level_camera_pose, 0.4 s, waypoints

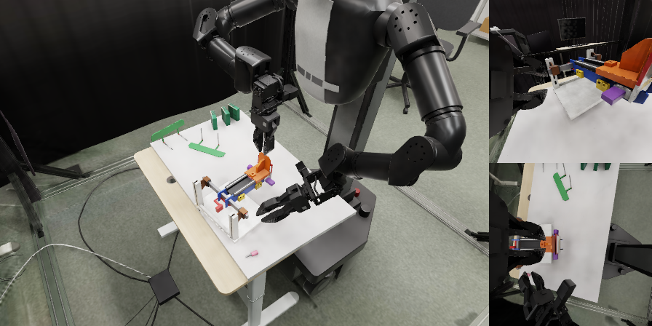R 65 748 825, -1 100 -2, 68 -1 -74, 20. L 57 869 633, -85 51 -16, 51 86 1, 32. Camera 964, 0 70 72, 100 0 0
R516687456499600498568499426020 L514717408415551484551586501032

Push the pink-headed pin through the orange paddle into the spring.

R516687456498600498568499426021 L516717406426565482567566464033
